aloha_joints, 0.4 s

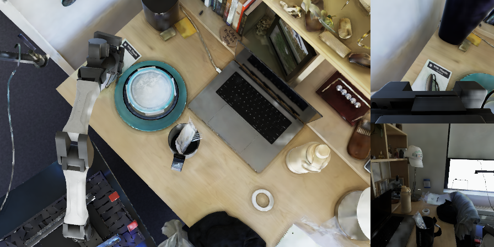R joints 46 148 129 -33 11 5, 440 421 21, 56 31 -77, 58 -81 9, 32. Camera 366 -99 1454, 10 13 -99, 80 -60 0
[0.811, 2.579, 2.243, -0.571, 0.194, 0.089, 0.44]

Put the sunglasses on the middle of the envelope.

[0.811, 2.569, 2.289, -0.619, 0.194, 0.089, 0.00]
